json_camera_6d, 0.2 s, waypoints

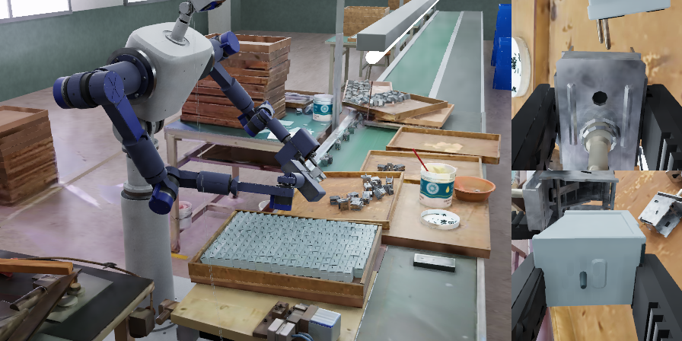R 194 37 1985, 37 3 93, 62 73 -27, 26. L 213 8 2043, 63 74 -26, -62 67 41, 26. Base. Head 0 58. Camera 876, 0 -94 -34
{"right": {"position": [0.194, 0.037, 1.985], "rotation": [0.689, -0.679, -0.252, 0.623, 0.733, -0.274], "gripper": 0.026}, "left": {"position": [0.213, 0.008, 2.043], "rotation": [-0.473, 0.098, -0.876, -0.619, 0.670, 0.409], "gripper": 0.026}, "base": [0.000, 0.000, 0.000], "head": [-0.001, 1.011]}

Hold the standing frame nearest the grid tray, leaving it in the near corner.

{"right": {"position": [0.199, 0.031, 1.991], "rotation": [0.719, -0.655, -0.233, 0.602, 0.754, -0.264], "gripper": 0.000}, "left": {"position": [0.213, 0.008, 2.043], "rotation": [-0.471, 0.097, -0.877, -0.621, 0.669, 0.408], "gripper": 0.000}, "base": [-0.001, 0.000, 0.001], "head": [0.000, 1.007]}
